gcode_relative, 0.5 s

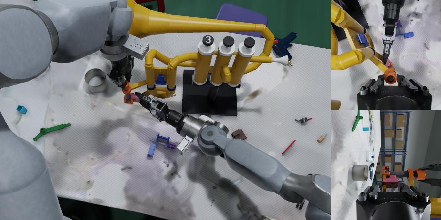R 515 244 172, 36 93 -1, 0 1 100, 35. L 508 274 259, -1 -1 -100, -97 24 0, 29. Camera 95 58 1046, 41 9 -91, 21 -98 0

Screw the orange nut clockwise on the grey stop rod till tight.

T1 G91 G1 X-0.1 Y0.3 Z0.1 A0.0 B0.0 C0.0 S0.0
T2 G91 G1 X0.0 Y0.0 Z0.0 A0.3 B-0.4 C-55.5 S0.0
